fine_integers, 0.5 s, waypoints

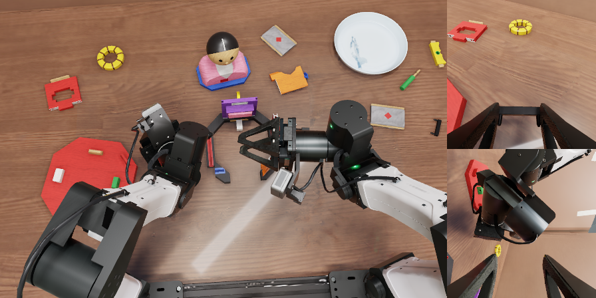R 264 10 195, 13 99 -8, 8 7 99, 47. L 362 199 64, 77 39 -49, 47 -88 3, 42. Camera 30 52 850, 33 0 -94, -6 -100 -2
26386,1030,19534,2280,22745,20999,4681,36178,19853,6400,-24605,-6326,-14436,4191

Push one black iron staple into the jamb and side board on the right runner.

26997,5789,18186,1045,22497,21653,4763,34277,17982,9816,-26928,-1159,-15532,0
